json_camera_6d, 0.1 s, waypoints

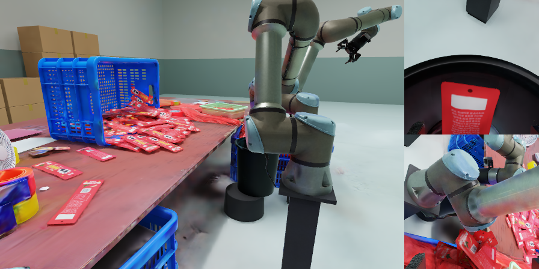R 862 -479 1470, -76 64 -16, -65 -76 3, 88. L 305 41 1222, 5 98 -17, -98 2 -21, 87. Camera 790, 0 -96 -28
{"right": {"position": [0.862, -0.479, 1.470], "rotation": [0.104, -0.128, -0.986, -0.647, -0.762, 0.030], "gripper": 0.088}, "left": {"position": [0.305, 0.041, 1.222], "rotation": [0.200, -0.174, -0.964, -0.978, 0.017, -0.206], "gripper": 0.087}}

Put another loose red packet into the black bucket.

{"right": {"position": [0.862, -0.478, 1.470], "rotation": [0.098, -0.127, -0.987, -0.646, -0.762, 0.034], "gripper": 0.088}, "left": {"position": [0.269, 0.013, 1.216], "rotation": [0.362, 0.026, -0.932, -0.932, -0.006, -0.362], "gripper": 0.088}}
